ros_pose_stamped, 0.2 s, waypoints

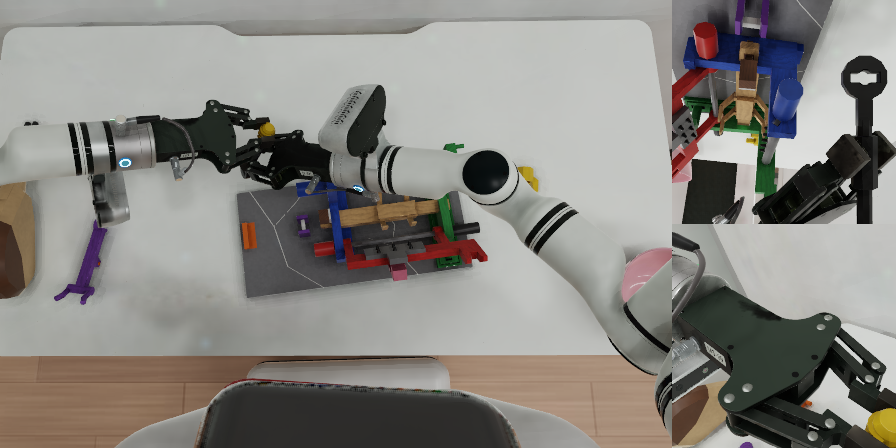R 395 123 182, 26 87 -43, 85 -42 -33, 30. L 405 107 238, 24 -87 -43, 96 28 -2, 20. Camera 145 3 861, 22 1 -98, -2 -100 -2
right_pose: {position: {x: 0.3948, y: 0.1230, z: 0.1818}, orientation: {x: -0.759, y: -0.371, z: -0.363, w: 0.393}}
right_gripper: {position: 0.0295}
left_pose: {position: {x: 0.4050, y: 0.1075, z: 0.2378}, orientation: {x: 0.505, y: 0.679, z: -0.328, w: 0.421}}
left_gripper: {position: 0.0199}

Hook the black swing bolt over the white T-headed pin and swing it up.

right_pose: {position: {x: 0.3974, y: 0.1214, z: 0.1823}, orientation: {x: -0.759, y: -0.372, z: -0.365, w: 0.390}}
right_gripper: {position: 0.0294}
left_pose: {position: {x: 0.4053, y: 0.1079, z: 0.2375}, orientation: {x: 0.511, y: 0.677, z: -0.326, w: 0.418}}
left_gripper: {position: 0.0000}
